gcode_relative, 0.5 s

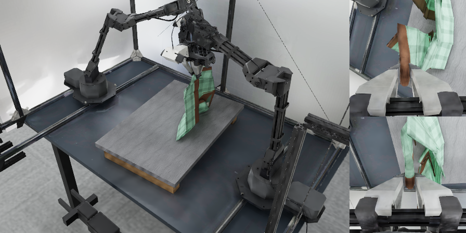R 30 -115 348, 12 -8 -99, 4 100 -8, 12. L 165 -50 350, -28 -51 -81, -35 84 -41, 12. Camera -827 -729 989, 60 50 -62, 64 -77 0

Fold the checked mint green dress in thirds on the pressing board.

T1 G91 G1 X-17.9 Y-15.4 Z7.2 A2.0 B-0.6 C-17.9 S0.0
T2 G91 G1 X-13.7 Y-1.7 Z4.5 A0.4 B0.7 C2.9 S0.0
